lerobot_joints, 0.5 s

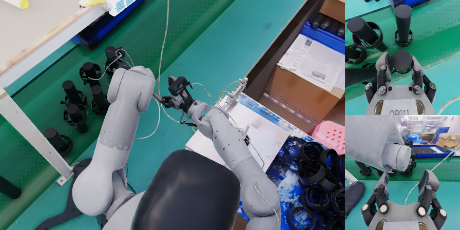R joints -3 -109 -17 -43 5 -28 -11, 429 380 276, 1 100 3, 100 -1 0, 83. L joints 145 75 -68 -90 -131 18 18, 458 638 148, 27 77 -57, 94 -34 -1, 52. Camera -63 -61 1164, 41 32 -86, 62 -79 0
{"right_j1.pos": -3.4, "right_j2.pos": -108.9, "right_j3.pos": -17.4, "right_j4.pos": -42.8, "right_j5.pos": 4.8, "right_j6.pos": -27.7, "right_j7.pos": -10.9, "right_grip.pos": 66, "left_j1.pos": 145.0, "left_j2.pos": 75.3, "left_j3.pos": -67.5, "left_j4.pos": -89.8, "left_j5.pos": -131.2, "left_j6.pos": 17.7, "left_j7.pos": 17.7, "left_grip.pos": 41}

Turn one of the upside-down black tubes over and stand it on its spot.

{"right_j1.pos": -3.4, "right_j2.pos": -108.0, "right_j3.pos": -17.1, "right_j4.pos": -43.4, "right_j5.pos": 4.6, "right_j6.pos": -27.6, "right_j7.pos": -9.2, "right_grip.pos": 66, "left_j1.pos": 145.0, "left_j2.pos": 75.3, "left_j3.pos": -67.5, "left_j4.pos": -89.7, "left_j5.pos": -131.2, "left_j6.pos": 17.7, "left_j7.pos": 17.7, "left_grip.pos": 9}
